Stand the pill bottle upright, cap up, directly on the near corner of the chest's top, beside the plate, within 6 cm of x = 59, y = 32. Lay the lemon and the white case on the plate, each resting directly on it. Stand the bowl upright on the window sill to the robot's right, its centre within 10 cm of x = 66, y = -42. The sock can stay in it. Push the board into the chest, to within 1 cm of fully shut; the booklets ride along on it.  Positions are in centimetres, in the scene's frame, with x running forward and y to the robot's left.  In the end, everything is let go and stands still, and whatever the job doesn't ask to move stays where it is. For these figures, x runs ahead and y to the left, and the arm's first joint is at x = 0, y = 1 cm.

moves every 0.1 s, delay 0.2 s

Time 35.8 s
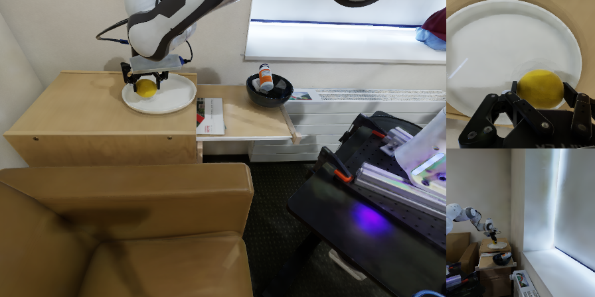C546 R439608419481596518412491454070e553503360

R499495515502504502490
R499493515502504502490
R499493515502504502490
R499493515502504502490
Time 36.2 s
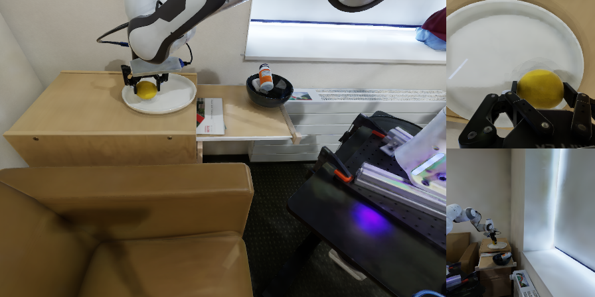C546 R439609419481596519411491454070e553504360

R499494513502503501490
R499496508
R498499502
R498501498
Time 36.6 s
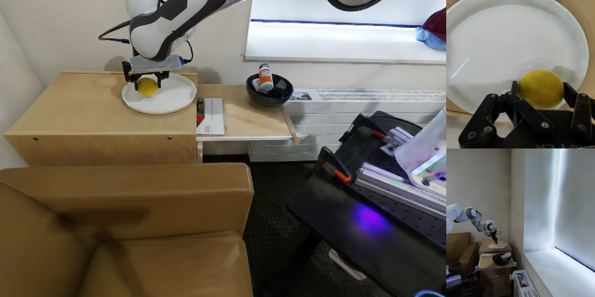C546 R440607422481596521410492457070e553504361

R498502496
R499501497
hold
hold
